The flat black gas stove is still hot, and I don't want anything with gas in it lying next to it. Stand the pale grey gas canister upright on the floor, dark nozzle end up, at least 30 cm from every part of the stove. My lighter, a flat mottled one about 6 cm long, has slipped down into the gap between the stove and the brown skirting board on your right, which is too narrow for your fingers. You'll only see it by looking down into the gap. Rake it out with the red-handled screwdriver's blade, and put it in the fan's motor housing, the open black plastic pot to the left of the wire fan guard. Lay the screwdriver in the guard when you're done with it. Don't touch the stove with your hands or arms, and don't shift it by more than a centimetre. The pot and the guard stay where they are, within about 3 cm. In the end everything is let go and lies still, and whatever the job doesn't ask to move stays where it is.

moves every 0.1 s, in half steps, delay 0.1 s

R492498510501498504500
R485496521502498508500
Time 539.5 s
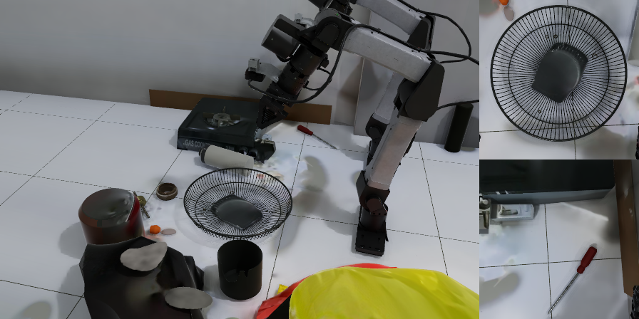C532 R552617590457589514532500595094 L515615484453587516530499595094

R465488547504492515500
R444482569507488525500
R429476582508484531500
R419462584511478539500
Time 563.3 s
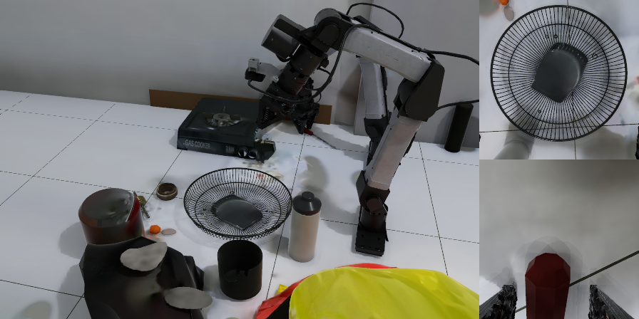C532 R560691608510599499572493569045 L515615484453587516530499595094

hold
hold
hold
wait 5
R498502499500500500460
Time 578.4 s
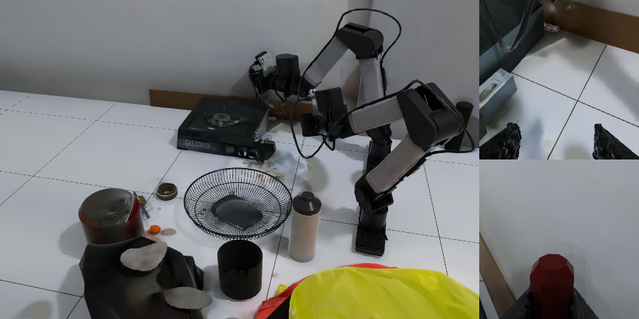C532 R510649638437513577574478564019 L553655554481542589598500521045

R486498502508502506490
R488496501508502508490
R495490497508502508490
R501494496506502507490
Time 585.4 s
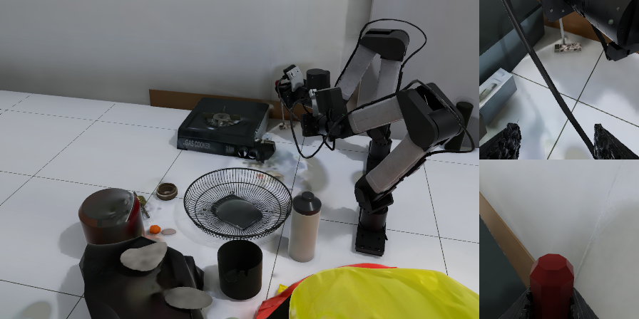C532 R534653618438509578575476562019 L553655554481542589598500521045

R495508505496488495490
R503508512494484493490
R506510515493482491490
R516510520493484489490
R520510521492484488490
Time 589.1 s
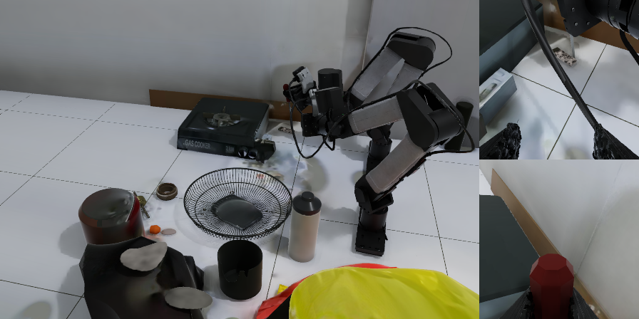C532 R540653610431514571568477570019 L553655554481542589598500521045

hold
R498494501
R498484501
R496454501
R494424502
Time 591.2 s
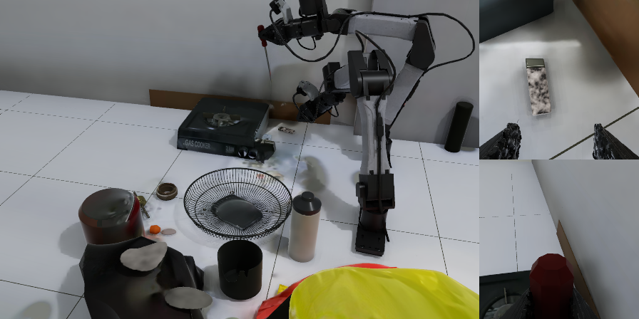C532 R516601602415529545545494589019 L555676605450571550567494574045

R477434475497486526490 L479512493492478508500
R477432477497486528490 L483506492493484506500
R477430477499486527490 L487506491495490504500
R477428477499486527490 L490506492495492504500
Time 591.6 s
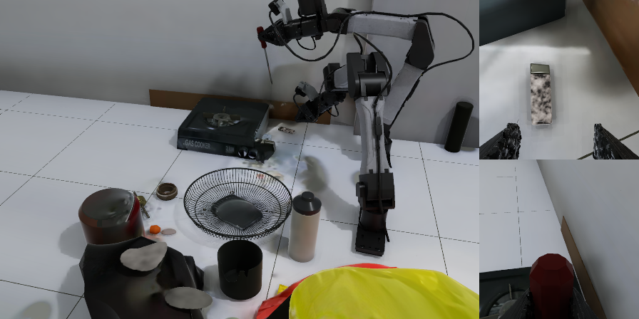C532 R516601601415530543544495590019 L554678606445571544560497580045

R480432481501490527490 L492508492495494504500
R484446488502492522490 L492508492495494504500
R488462495502496516490 L492506494495494504500
R494472500503498512490 L495506497
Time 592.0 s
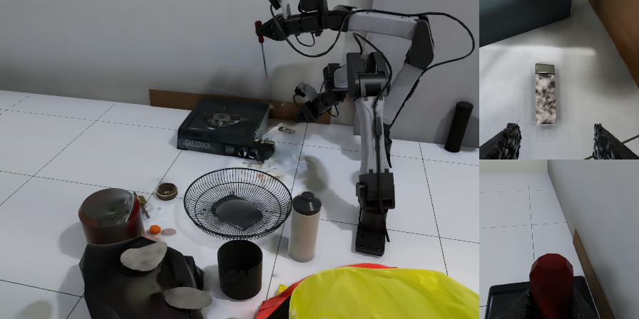C532 R514596598411525538539500592019 L553678606444571542559499581045

R497478503505500509490
R499486504504502505490
R501494504
R501502504
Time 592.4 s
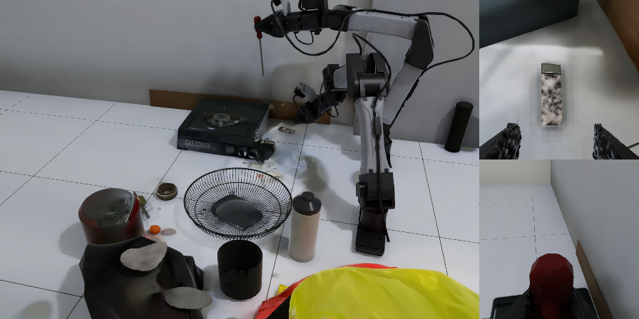C532 R513593598410520538539500592019 L552679605442571540557500582045

R503504503
R503504503
R503504503
R501504504
R501504502
R501504502
R501504502
R501504502
R501504502 L487510506
R501504502 L472520512
R501504502 L465530516502498499495
L464536518502498499495
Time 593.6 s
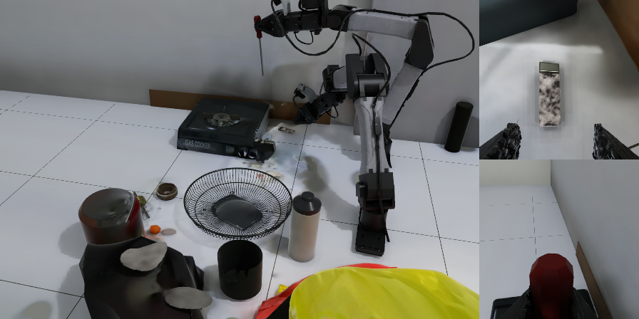C532 R513592598409519538539500592019 L552680606442571540557501582044

R501504502 L469534515
L477532515
R500504500 L487528514506504500500
L491530513506504500500
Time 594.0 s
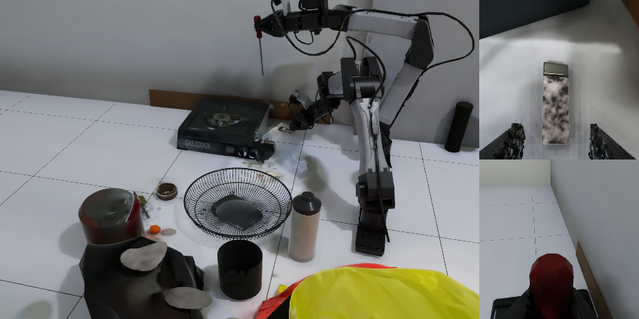C532 R513592598409519538539500592019 L549687607441572538555502583041

L491530507
L492534500
L493528496
L492524492
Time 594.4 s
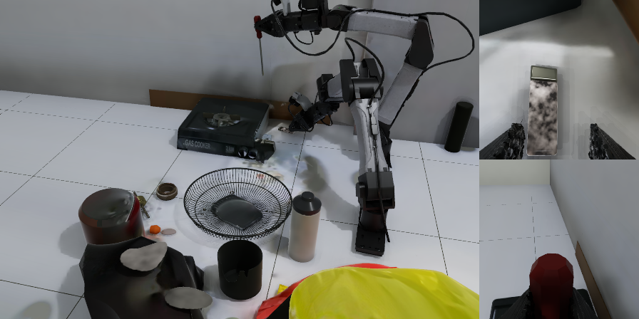C532 R513592599410519538539500592019 L549689609441570540555499583041

L492522492
L493520491
L493520489
L493522489
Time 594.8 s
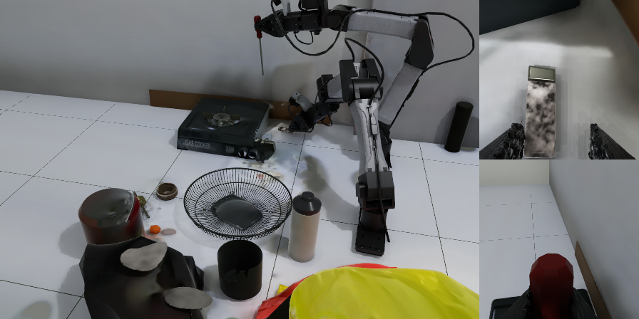C532 R513592599410519538539500592019 L549689609441570541556499583041

L493518491
L493510498
hold
hold
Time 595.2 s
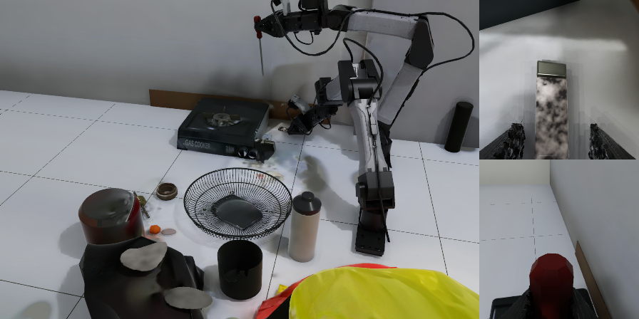C532 R513593598410520538539500592019 L547691608441570540556500583041

L504502499
L504502499
hold
hold
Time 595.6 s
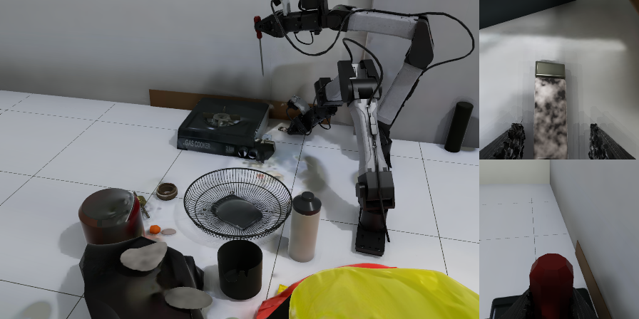C532 R513593598410520538539500592019 L548691608442570540557500582041

hold
L502500499500500500460
L502500499500500500460
L502500499500500500482
L502500499500500500482
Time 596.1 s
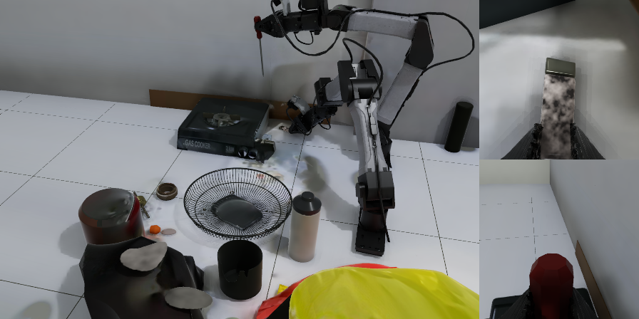C532 R513593598410520538539500592019 L548691608442570541557500582018

L502500499500500500482
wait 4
L500492494
L501484489
L504460478
L509438464
L510406439496500499490
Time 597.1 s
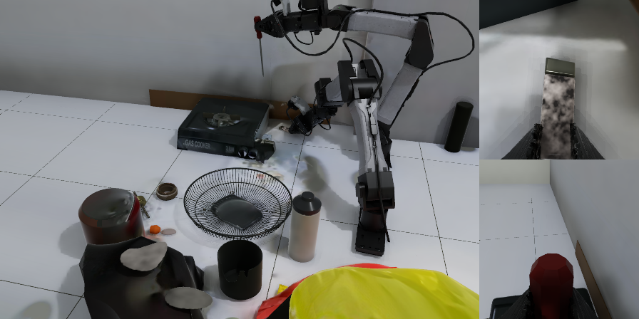C532 R513593598410520538539500592019 L548691607442570540557500582018

L508374425497502497490
L502354402500506494490
L494354381502510491490
L488376352495514489490
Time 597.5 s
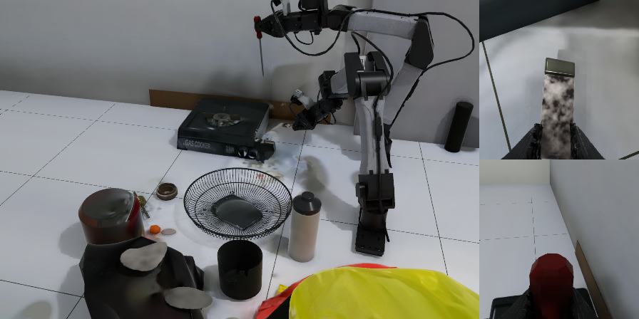C532 R513593598410520538539500592019 L550680594444573539558502581018

L477396334490516486490
L477408326486520485490
L483412324485524483490
R495504495494498500490 L482418331483522484490
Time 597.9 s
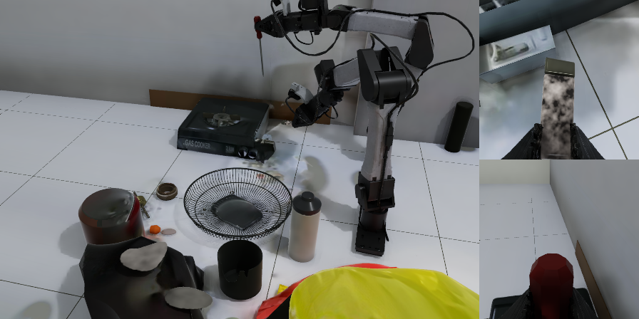C532 R513593598410520538539500592019 L545664568451578538562500579018

R487508489489498499490 L482426335483520482490
R467518472476494496490 L472440344480512481490
R453522457462494496490 L465452350478506479490
R438530434446496494490 L452458362480496479490
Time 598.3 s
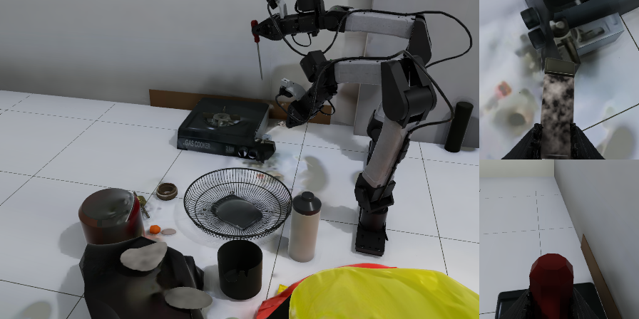C532 R509596596410525535537503593019 L536653544457584534563500578018

R430540420433498491490 L439448378484490480490
R433556406427502485490 L423442393489480482490
R436570403424506479490 L414450399489472482490
R447578398425512475490 L413470393488466478490
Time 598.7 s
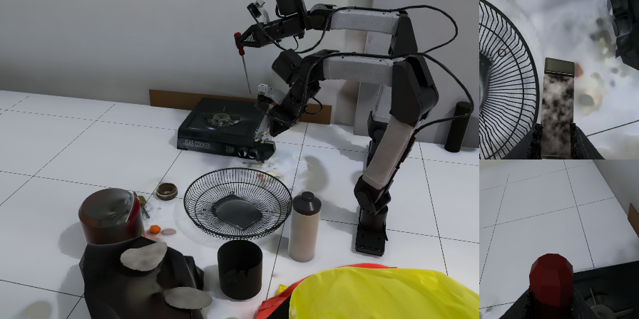C532 R496603581410538521532527591019 L522648523461590520551503586018

R454582394426516473490 L418480384489462476490
R465586389429520470490 L427480369494460477490
R471588388433524467490 L434478365496458478490
R481592387438528463490 L446482355498458478490
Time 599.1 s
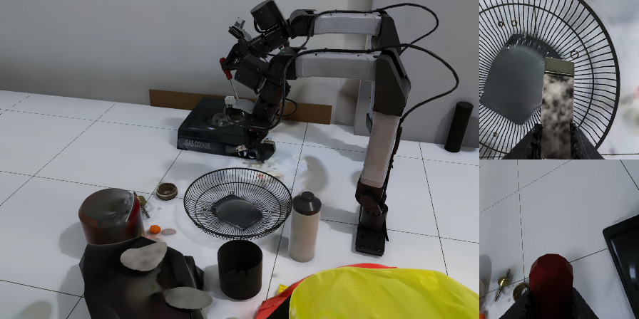C532 R487616562417556506539550577019 L504648503468594505527504596018

R488598387444530462490 L453486351500458477490
R502604385449534458490 L470492344501458475490
R510608385453536457490 L481494339504456476490
R520610385459540455490 L499498337508456475490
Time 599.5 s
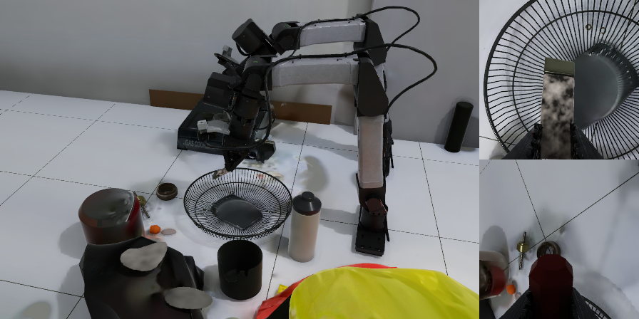C532 R484632540430571496555558559019 L493649476477597495499504600018

R527612387463542454490 L513502335510456475490
R536616390469544455490 L530506336512456476490
R544618397475546453490 L541510339513458478490
R549610414482544457490 L552508363513462480490
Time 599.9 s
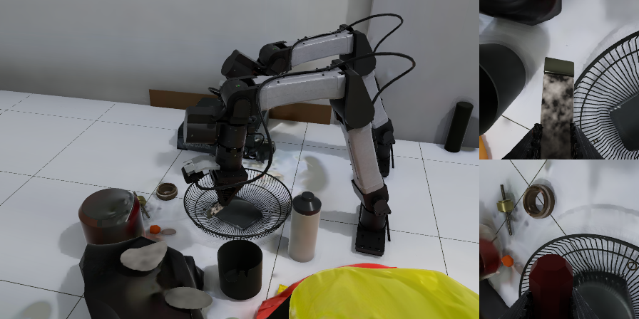C532 R486649518445583490573554541019 L491652445489599493470504595018

R549596430487542462490 L551506384514468484490
R541570462492536471490 L545498430513480488490
R531548483496530478490 L537492461512488491490
R520526505500524485490 L525486491511496493490
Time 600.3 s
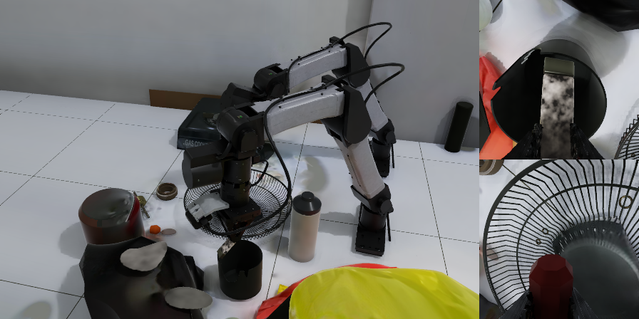C532 R492663503457590490586544527019 L497656424498600495452504587018

R512516513503518489490 L517482508509500495490
R512514515504512491490 L512482513510502497490
R512514515506510490490 L512482515508502498490
R514516515506508490490 L511482516508504498490
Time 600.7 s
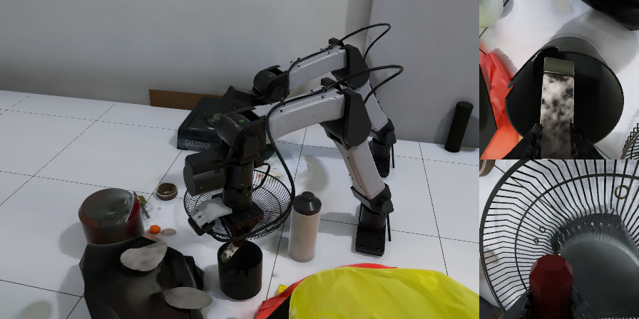C532 R492663503458590490588543522019 L498657422499600496450503587018

R514516515506508490490 L510482514508504498490
R512514513504506491490 L509484512506502498490
R509512510504504493490 L509490510
R505506505 L508498506
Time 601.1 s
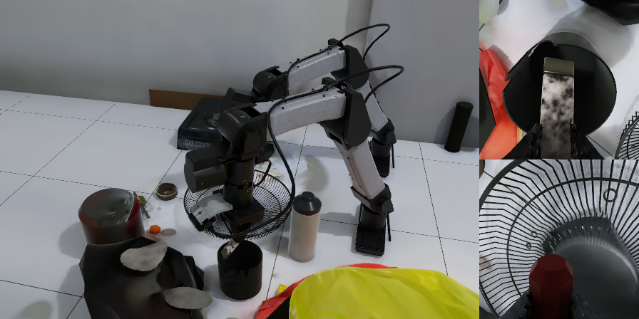C532 R494665504461592493589540520019 L499655423499600498451501587018

R501500504 L505498503
hold
hold
hold
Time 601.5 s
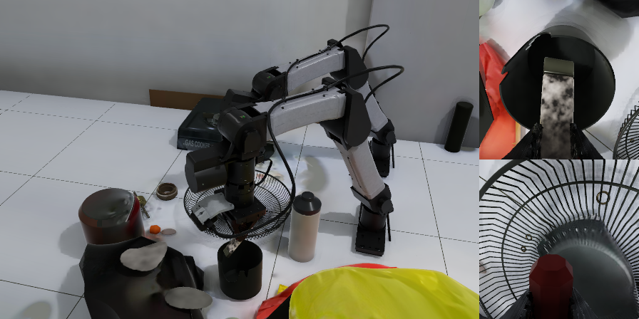C532 R494665504462592494590538520019 L500655424500600500451501587018

hold
R498506501 L500506500
R498510501 L502514501
R498524501 L505534503
R498538501 L505550505
R498556501 L498556501496500507490
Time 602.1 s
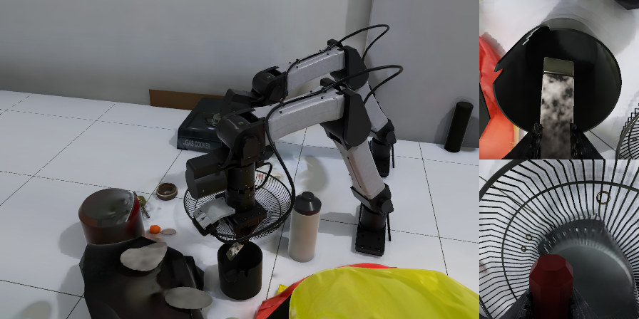C532 R494666504462592494590538520019 L501659425504600502452500587018

R498566501 L488552495493500512490
R496566499 L480548489490500515490
R493564496 L478548487490500517490
R493560496 L478544487490500515490
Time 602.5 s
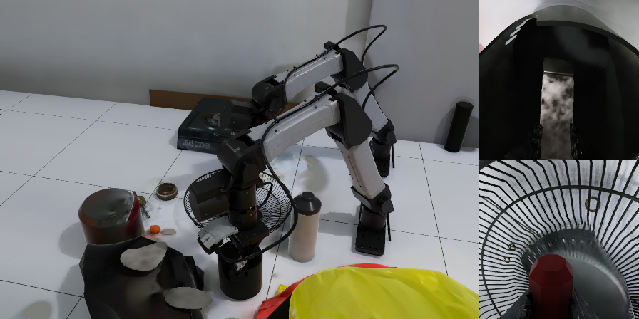C532 R495674505464593495591537520019 L503671427507600503452500588018

R493556496 L478540487490500515490
R493552496 L478530487492500515490
R495550495 L482528488493500512490
R495544497 L485520490492500510490
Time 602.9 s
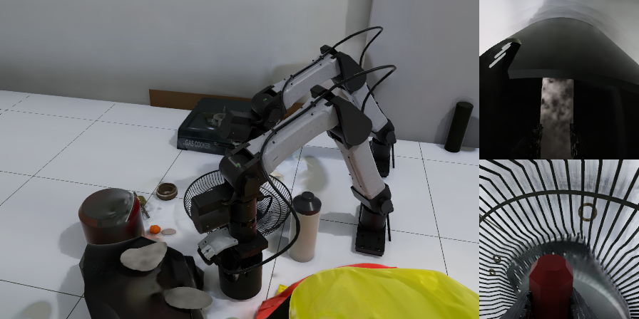C532 R494681505463593495591537520019 L502678426504600502452500588018

R498540499 L487516491494500508490
R498532499 L492510492496500507490
R499526498 L492506494495500505490
R502522499 L495506495495500505490
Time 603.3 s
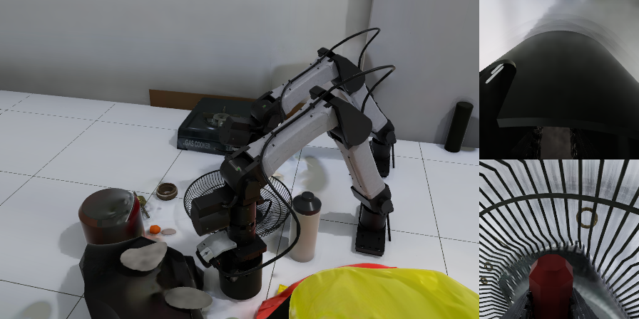C532 R494684505462592495590538520019 L501680426502600501452500588018

R502520499 L496506495
R504520501 L497506497
R504520501 L497500497
R504520501 L496494495
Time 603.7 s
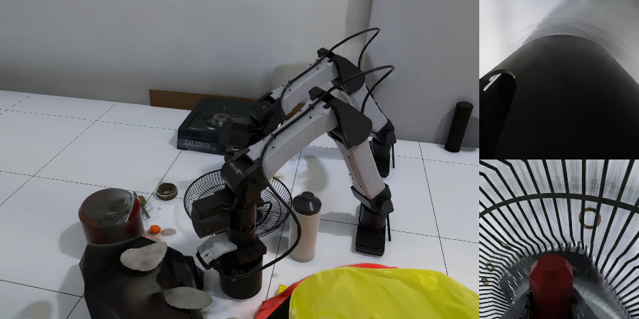C532 R493685504462592495590539520019 L501682426501600501452500588018

R504516499 L497492497
R499506498 L499492496
L499490498
L501492498
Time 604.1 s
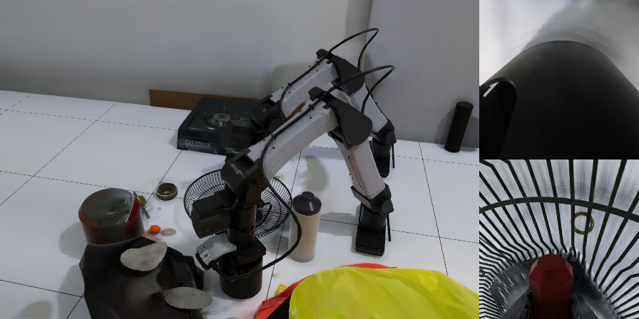C532 R494687505462592495590538520019 L501682425500600500452500588018

L502494499
L502498499
hold
hold
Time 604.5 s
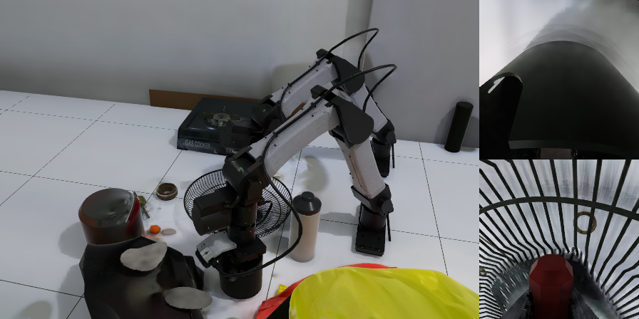C532 R494687505462592494590539520019 L500681425499600499452500588018

hold
R502500499500500500520 L502502499501500498514
R502500499500500500520 L502502499501500498511
R502500499500500500517 L502502499501500498509
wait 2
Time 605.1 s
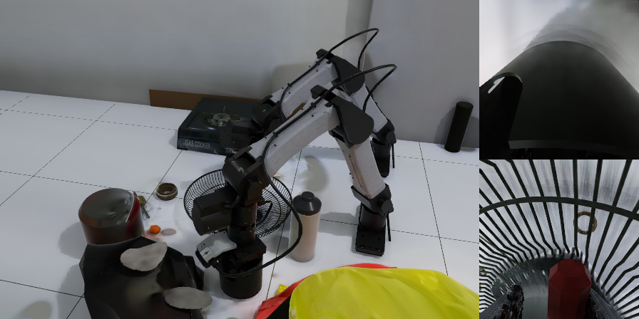C532 R494687505461592494590539520037 L500681425499600499452500588028

hold
R502492499 L502496499
R502484499 L500492500
R502466499 L500476500
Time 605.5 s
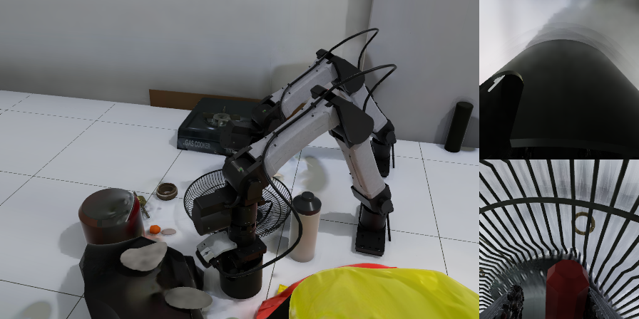C532 R494687505462592494590539520037 L501681425499600500452500588028

R502446499 L499464498
R508422506 L500448500
R511398511 L501438502
R523380525 L505418503499500502500
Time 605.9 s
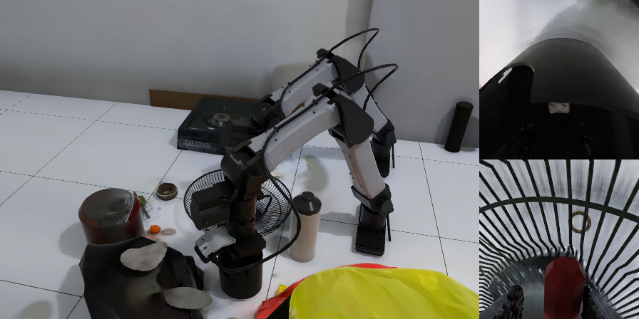C532 R495686505463593495591537520037 L500676425500600500452500588028

R531360539495500505500 L507402504
R539354550496500507500 L513384509493500512500
R549368559 L517370510489500520500
R549406557 L520390513489500520500
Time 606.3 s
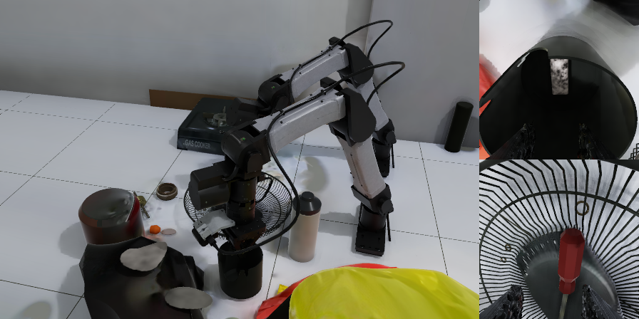C532 R498670508460592494589540519037 L500663425496600498452500588028

R544438548501498496500 L513412511490500517500
R533464530500496494500 L505452505494500510500
R526474520500496494500 L501480502
R519474516 L496490501
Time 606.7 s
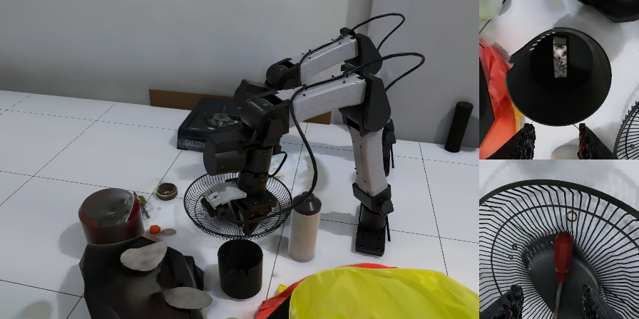C532 R502663513461592495590540519037 L502651426489599493452500588028

R514472515 L496490501
R512470513 L494490500
R509470512 L494490500
R509470510 L496492499
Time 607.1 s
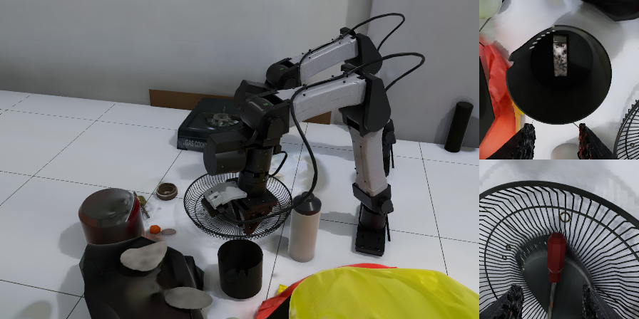C532 R503663514462593495590538520037 L502651426489599493452500588028

R505474505 L498494501
R502482499 L498496501
R498494499 L498496501
R496500499 L500496500
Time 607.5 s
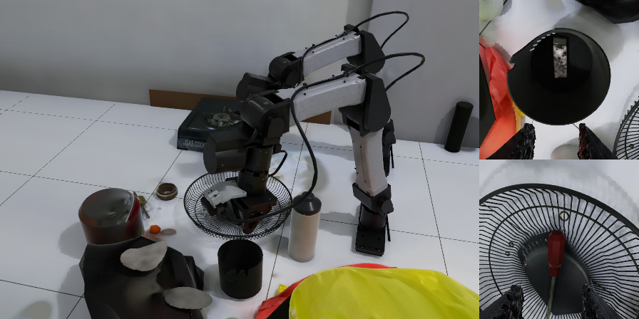C532 R505659515462592494590538520037 L502650426488599493452500588028

R496500499 L499496498
R494500500
R494500500
R496500499
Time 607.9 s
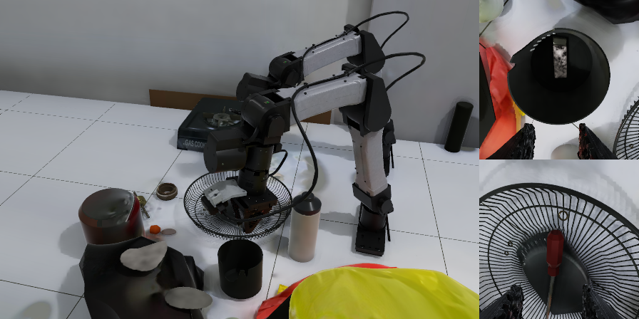C532 R505659515462592494590538520037 L502650426488599493452500588028

R496500499
R498500499
hold
hold
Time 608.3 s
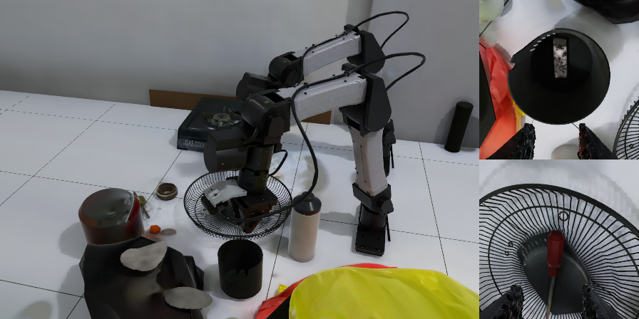C532 R505659515462592494590538520037 L502650426488599493452500587028

hold
hold
hold
hold
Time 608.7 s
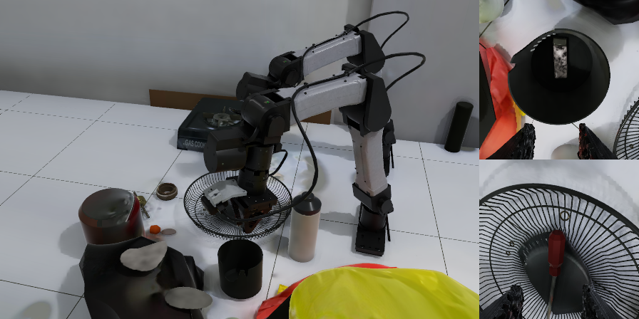C532 R505659515462592494590538520037 L502650426488599493452500587028

hold
hold
hold
hold
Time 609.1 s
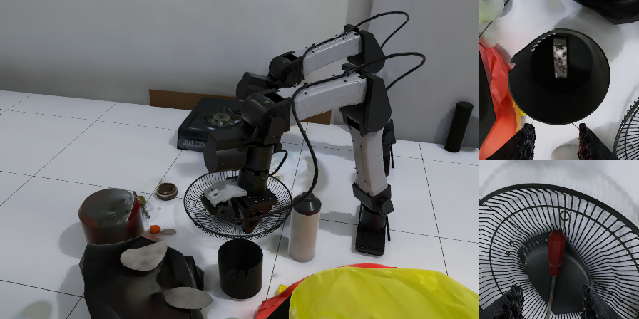C532 R505659515462592494590538520037 L502650426488599493452500587028

done
